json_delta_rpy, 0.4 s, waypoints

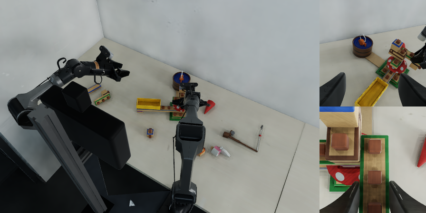R 415 -95 131, 44 24 -87, 48 -88 0, 31. L 280 181 348, 78 -37 -50, -39 -92 7, 57. Camera -346 -411 1176, 51 33 -79, 53 -85 -1

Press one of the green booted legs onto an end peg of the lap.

{"right": {"position": {"x": -7.2, "y": -4.3, "z": -15.3}, "rotation": {"roll": -1.1, "pitch": 3.4, "yaw": 0.0}, "grip": 0.00}, "left": {"position": {"x": 0.0, "y": 0.1, "z": 0.0}, "grip": 0.59}}
